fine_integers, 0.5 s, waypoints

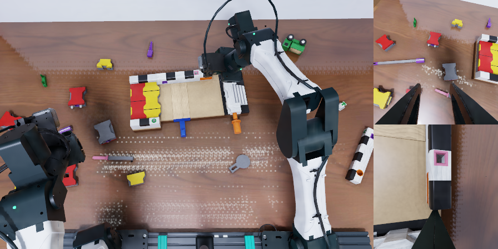R 510 -46 57, 19 43 -89, 96 10 25, 0. L 243 337 209, 68 25 -69, 34 -94 -1, 39. Camera 54 30 794, 35 2 -93, 0 -100 -2
51017,-4573,5651,-19027,-22166,-6888,0,24316,33737,20877,-27264,-4665,-11552,3870

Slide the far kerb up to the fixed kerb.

51313,-4360,6030,-19000,-22078,-7205,0,24561,33933,21279,-27205,-4647,-11660,4303
